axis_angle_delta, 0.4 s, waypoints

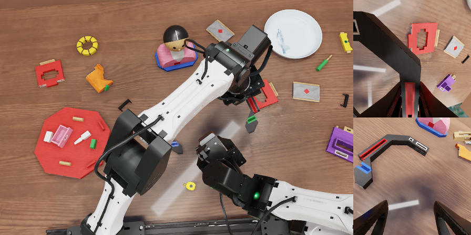R 218 -39 56, 77 24 -59, 48 -83 29, 59. L 333 -138 128, 6 -41 -91, 28 -87 41, 20. Camera 30 52 850, 33 0 -94, -6 -100 -2

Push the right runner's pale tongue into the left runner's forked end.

right position: 0.0 0.0 0.0; rotation: 0.75 0.27 -0.61 0.1; gripper: 6.0
left position: -0.7 0.0 -6.2; rotation: 0.92 0.08 -0.39 14.7; gripper: 0.0
